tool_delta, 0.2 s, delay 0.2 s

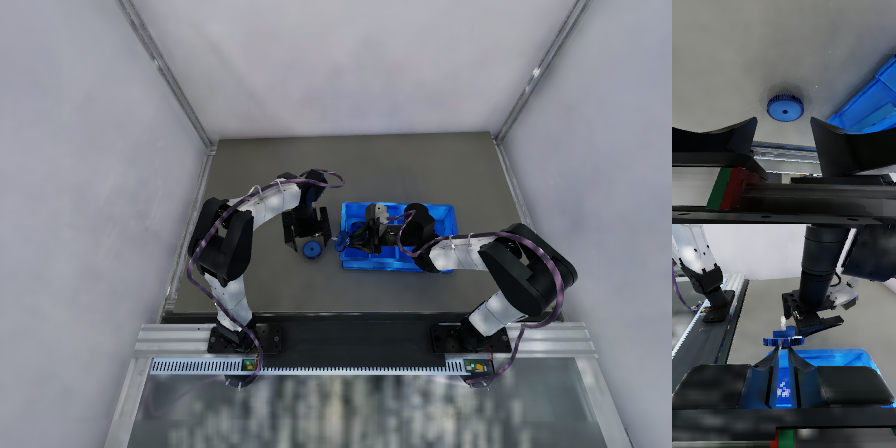R 6 717 341, -99 10 8, 8 2 100, 12. L -117 809 378, -1 100 -1, 98 1 18, 84. Camera 855, -4 87 48, 100 4 0

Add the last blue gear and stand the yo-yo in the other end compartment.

R500500500500500500488 L501503516499500500501
